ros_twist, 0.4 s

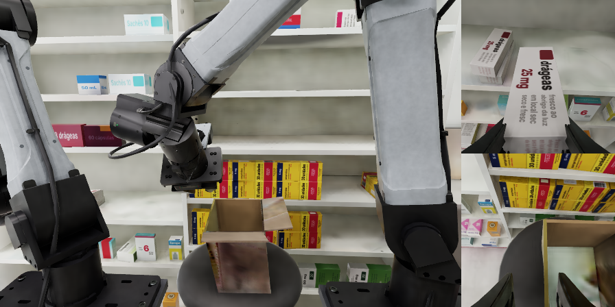R 212 83 180, 70 -5 -71, 1 -100 8, 32. L 281 414 107, 93 1 -36, 3 -100 5, 37. Camera -278 -8 368, 97 6 -24, 6 -100 -1

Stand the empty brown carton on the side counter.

right_twist: {linear: {x: -0.005, y: -0.018, z: -0.014}, angular: {x: -0.06, y: 0.01, z: 0.01}}
right_gripper: {position: 0.032}
left_twist: {linear: {x: 0.000, y: -0.001, z: 0.001}, angular: {x: -0.01, y: 0.00, z: 0.00}}
left_gripper: {position: 0.035}
